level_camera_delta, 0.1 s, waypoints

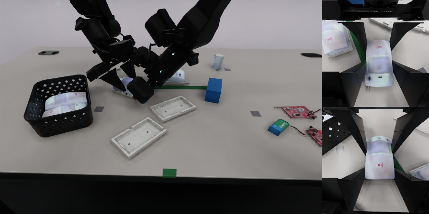R -57 280 457, -57 77 29, 45 -1 89, 65. L -101 265 479, 51 82 -25, -45 0 -89, 60. Camera 293, 0 60 80, 100 0 0

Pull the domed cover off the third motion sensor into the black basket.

R500500500500500500485 L499492500499500500485
